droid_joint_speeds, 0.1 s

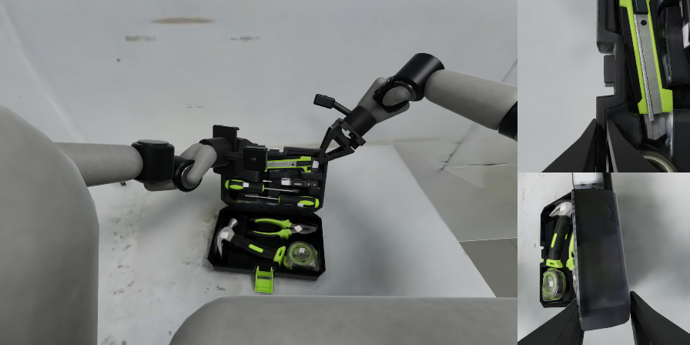R joints -53 39 -47 -87 29 45 -77, 509 -79 143, -27 67 -70, 85 -17 -49, 35. L joints -57 62 -79 -111 -8 0 5, 517 82 166, 65 -64 -41, -50 5 -87, 8. Torso joints 560. Base. Camera 62 60 543, 70 1 -71, 1 -100 -1

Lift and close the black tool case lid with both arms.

[0.00, -0.01, 0.00, 0.01, 0.00, 0.01, -0.02, 0.75, 0.00, 0.00, 0.00, 0.00, 0.00, 0.00, 0.00, 0.76, 0.000, 0.000, 0.000, 0.00]
